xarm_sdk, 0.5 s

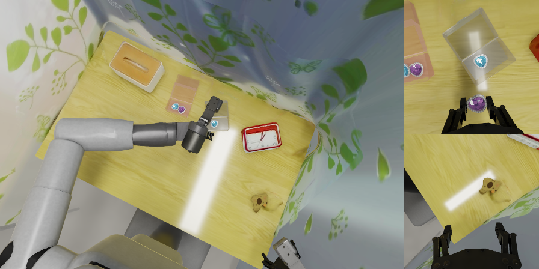R 207 -325 241, 22 38 -90, 86 -50 0, 72. L 470 40 96, 28 -1 -96, -3 -100 0, 33. Camera 308 -30 1096, 14 7 -99, 43 -90 0
right.set_servo_cartesian([207.3, -324.6, 241.1, 179.9, -26.1, 59.9])
right.set_gripper_position(850)
left.set_servo_cartesian([470.0, 39.8, 96.4, 179.9, -16.1, -1.8])
left.set_gripper_position(388)

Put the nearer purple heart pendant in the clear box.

right.set_servo_cartesian([207.5, -324.8, 241.3, 179.9, -26.1, 59.9])
left.set_servo_cartesian([530.2, 2.8, 77.3, 180.1, -20.7, 5.8])
left.set_gripper_position(299)
